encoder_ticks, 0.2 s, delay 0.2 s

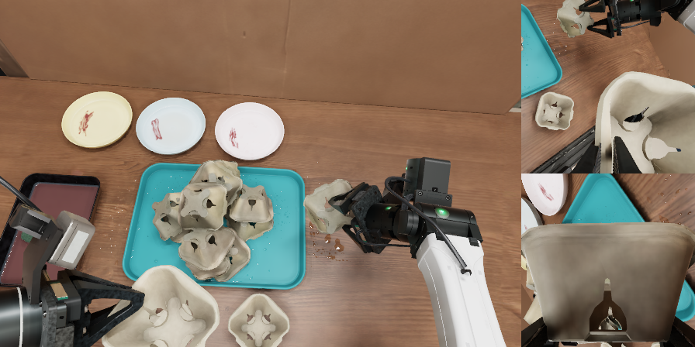R joints -5 83 65 -49 -35 44, 330 -187 191, 37 53 -76, -54 -55 -64, 60. L joints -29 54 97 -82 30 -24, 111 93 428, 33 -77 -55, -47 -64 61, 8. Camera 51 -42 847, 47 2 -88, 7 -100 2
1986,2993,2782,1487,1648,2547,60,1718,2664,3148,1110,2393,1773,8

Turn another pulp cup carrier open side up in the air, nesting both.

2007,2813,2629,1621,1630,2467,54,1718,2664,3148,1110,2393,1773,0
